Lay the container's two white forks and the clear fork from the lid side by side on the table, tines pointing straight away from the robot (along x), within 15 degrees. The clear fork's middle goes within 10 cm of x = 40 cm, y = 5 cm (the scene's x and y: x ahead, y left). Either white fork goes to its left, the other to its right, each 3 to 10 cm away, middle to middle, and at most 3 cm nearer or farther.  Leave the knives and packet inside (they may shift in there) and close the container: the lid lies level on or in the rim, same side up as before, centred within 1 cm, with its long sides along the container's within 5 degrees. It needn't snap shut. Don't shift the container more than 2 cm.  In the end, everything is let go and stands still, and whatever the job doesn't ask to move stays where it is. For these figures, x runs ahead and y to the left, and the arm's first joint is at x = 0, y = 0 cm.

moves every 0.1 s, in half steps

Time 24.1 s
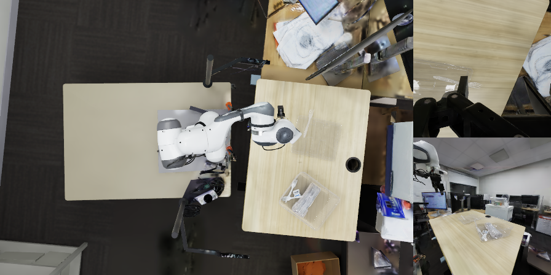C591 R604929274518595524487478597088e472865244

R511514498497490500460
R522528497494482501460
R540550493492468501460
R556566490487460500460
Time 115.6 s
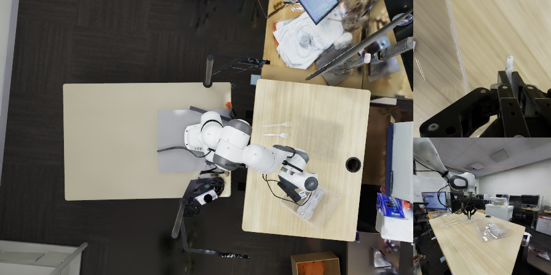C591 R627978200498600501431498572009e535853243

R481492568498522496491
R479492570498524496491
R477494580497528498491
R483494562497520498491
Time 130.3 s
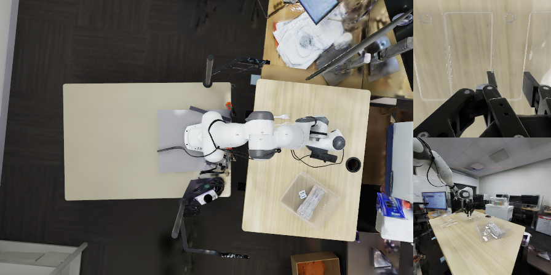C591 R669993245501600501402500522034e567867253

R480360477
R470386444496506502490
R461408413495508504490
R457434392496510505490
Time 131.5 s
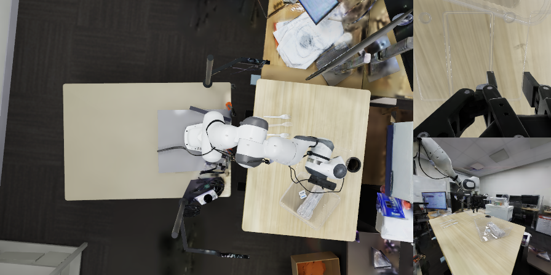C591 R661974211501600500406501534034e557860246

R461476430500508503490
R458478420500510503490
R463478439500508503490
R466482436500508503490
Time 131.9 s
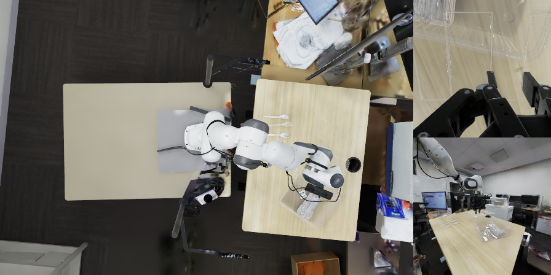C591 R658974199501600499408501538034e556860243

R467486432503508502490
R465490421503510502490
R473490437503508502490
R474492432503508502490
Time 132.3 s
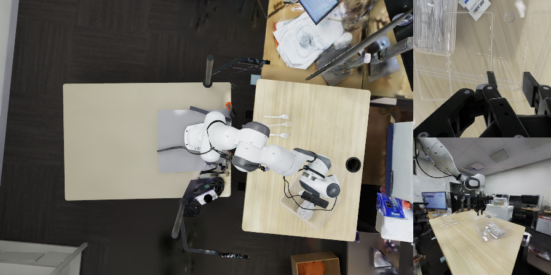C591 R653975189501600499409501542034e556861241

R479494429502508501490
R479496419500510503490
R485492433500508503490
R486494429502508501490
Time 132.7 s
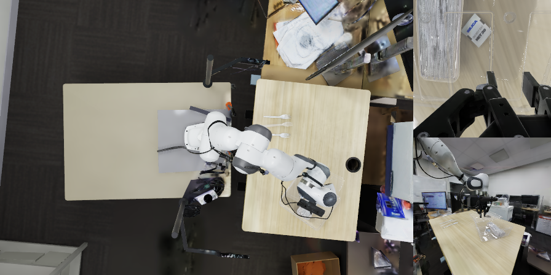C591 R650976178500600499411501546034e558862238

R487492432502508501490
R485492431502508501490
R484492435502508501490
R490488454
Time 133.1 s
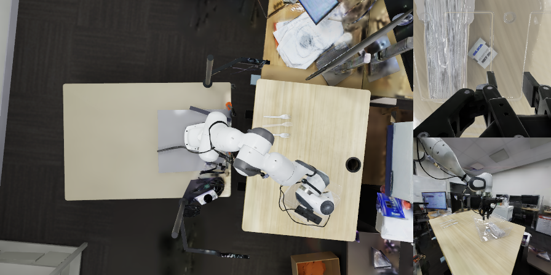C591 R648977168501600499413501549034e559863235

R492488464
R495486471
R495486471503504502490
R493484472
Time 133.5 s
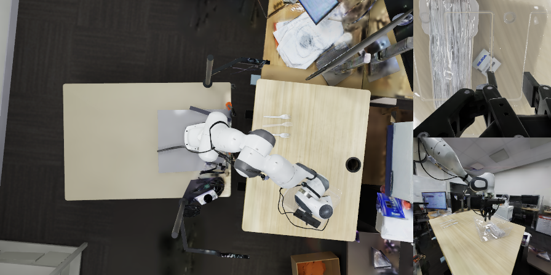C591 R647978164501600499414501551034e561865234

R492484474
R493484477
R493484480
R493484480503502502490
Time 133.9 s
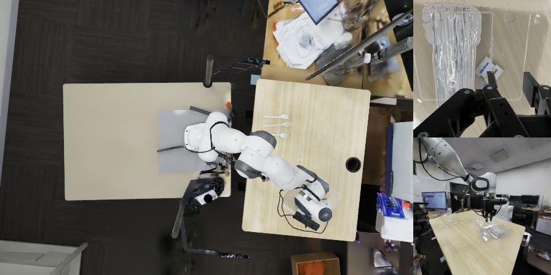C591 R646979160501600499414501551034e562866233

R494482485
R494482491
R496480495
R497480498
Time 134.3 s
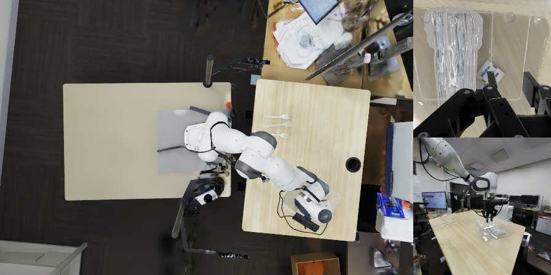C591 R646979159501600499414501552034e562866232

R496480499
R496480499
R497482498
R497488500
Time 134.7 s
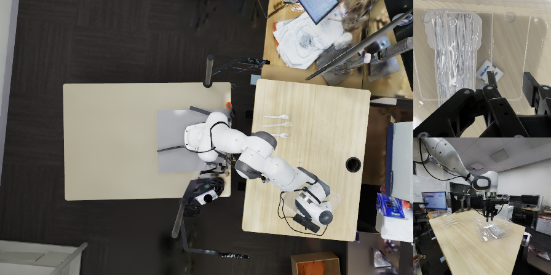C591 R646977159500600500415500552034e562866232

R499494502
R499498504
R499500504
R499500504
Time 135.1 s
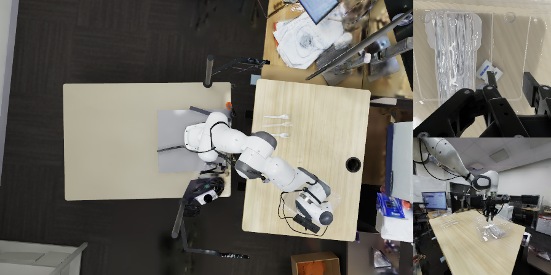C591 R646977159500600500415500552034e562866232

hold
hold
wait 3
R498512503
R498520503
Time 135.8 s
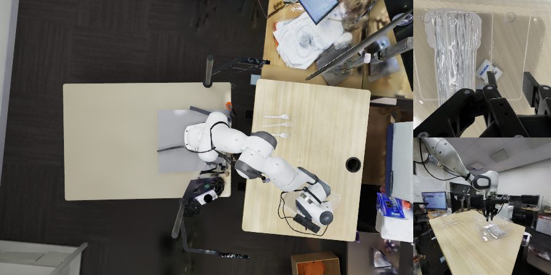C591 R646977159500600501415499552034e562866232

R499526502
R501524498
R505524496
R508524493
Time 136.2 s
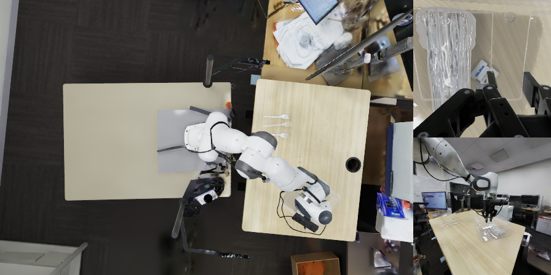C591 R644979160498600502415498552034e563866232

R509524494
R510526493
R510528493495500496490
R510524490495500496490
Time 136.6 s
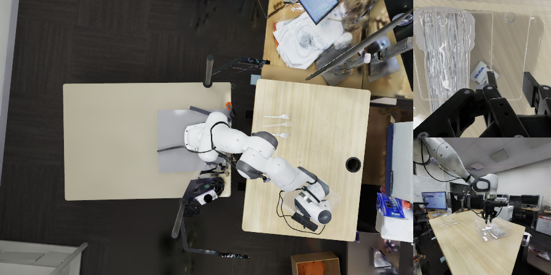C591 R644982160498600502415497553034e563867232

R510518490495500496490
R512512491495500496490
R512510491495500496490
R510508493
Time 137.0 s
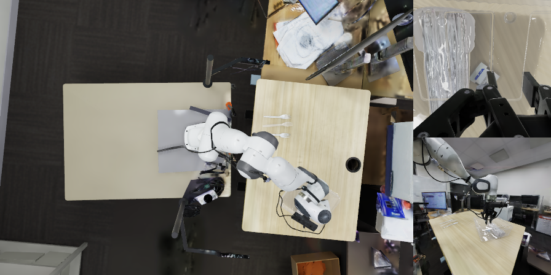C591 R645982160498600502415498553034e564867232

R510508493
R508508493
R505506496
R503504500
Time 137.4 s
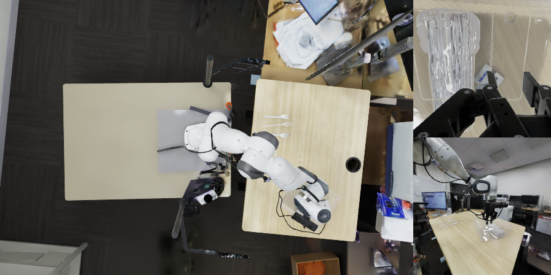C591 R645983159499600500415500553034e564868232

hold
hold
hold
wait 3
R498498499500500500522
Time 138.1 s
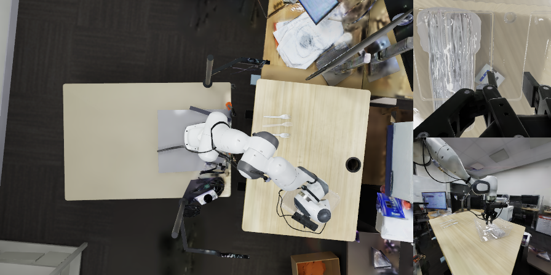C591 R646984159500600500415500552034e564868232

R498498499500500500522
R498498499500500500522
R498498499500500500515
R498498499500500500507
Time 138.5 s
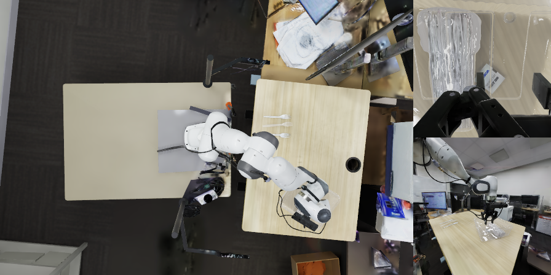C591 R646984159500600500415500552057e564868232

hold
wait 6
R500474500500500500508
R500450500500500500508
R499410502500500500505
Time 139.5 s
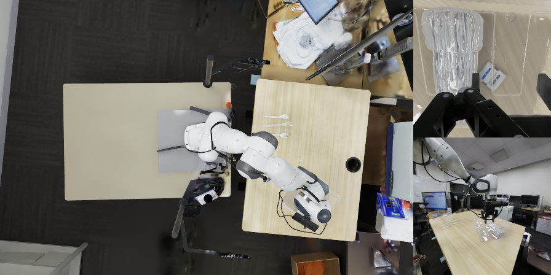C591 R647980159501600499415501552065e563867232

R493380502
R490370503
R487372500501500506500
R487416500502500507500
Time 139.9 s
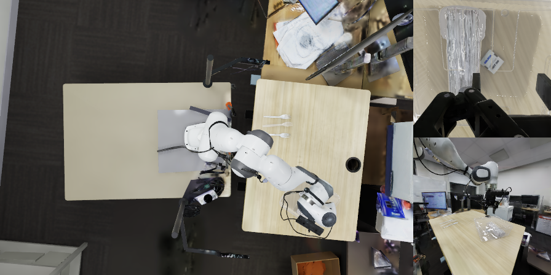C591 R647962159503600499415503552064e557862234

R487458500501502508500
R488490499501502508500
R491506498500502510500
R492506497501500508500
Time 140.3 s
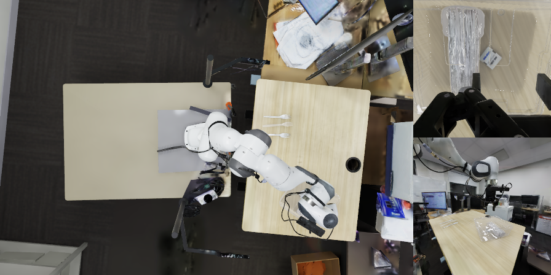C591 R646958160503600500415503552064e555861234

R492506497501500508500
R496504495500500507500
R501504496
R504502498
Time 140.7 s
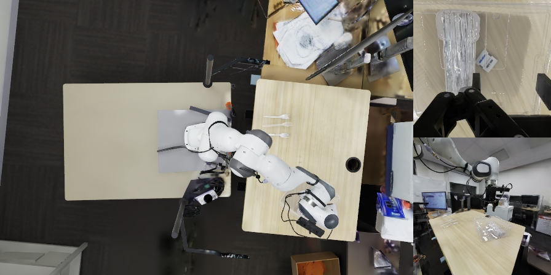C591 R645958159500600500415500552064e556862234

R506500499
hold
hold
hold
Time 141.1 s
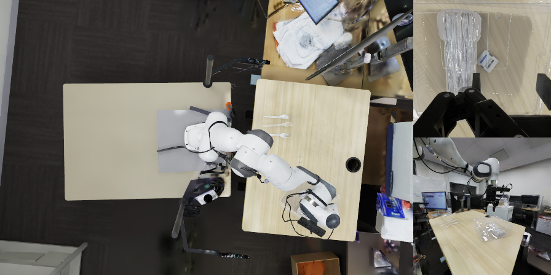C591 R646958159499600500415500552064e557862234

hold
hold
hold
hold
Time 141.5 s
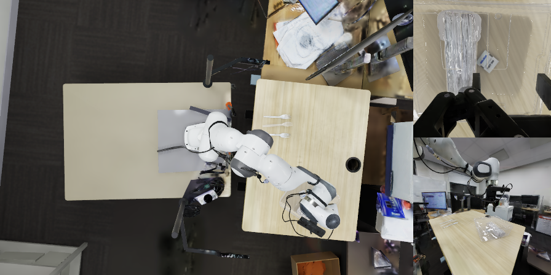C591 R646958159499600500415500552064e557862234

hold
hold
hold
hold
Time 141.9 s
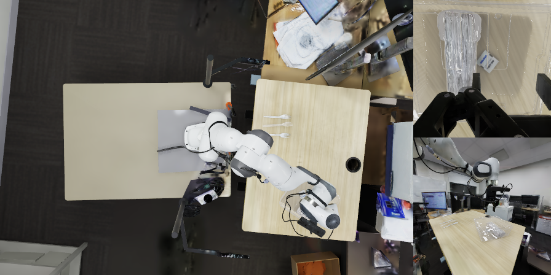C591 R646958159499600500415500552064e557862234

hold
hold
hold
hold
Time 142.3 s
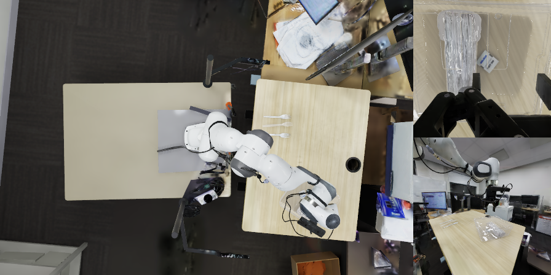C591 R646958159499600500415500552064e557862234

done
